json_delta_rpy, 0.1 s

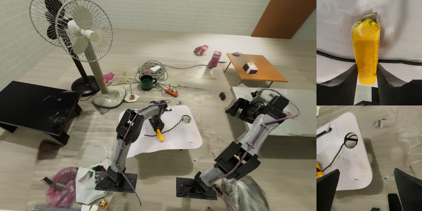R 336 -410 548, 78 18 -59, -6 -93 -36, 87. L 326 16 284, -1 -1 -100, 49 -87 0, 28. Camera -129 11 1126, 64 2 -77, 7 -100 3

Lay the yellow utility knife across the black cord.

{"left": {"position": {"x": 0.0, "y": -0.2, "z": 0.5}, "grip": 0.14}}
